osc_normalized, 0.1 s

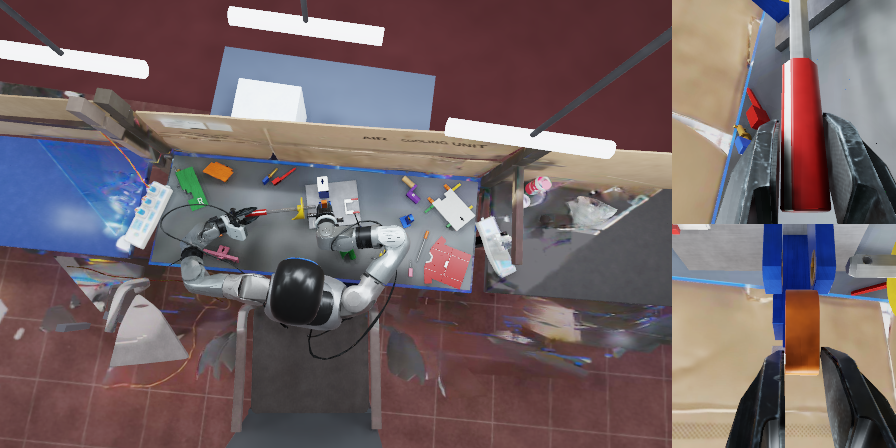R 282 -2 135, 67 18 -72, -25 97 0, 16. L 234 225 71, 56 -75 -35, -68 -18 -71, 19. Camera 55 -72 1270, 15 2 -99, 15 -99 0

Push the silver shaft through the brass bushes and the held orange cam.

[-0.002, -0.001, -0.009, 0.000, 0.000, 0.000, 1.00, 0.000, 0.000, 0.000, 0.000, 0.000, 0.000, 1.00]
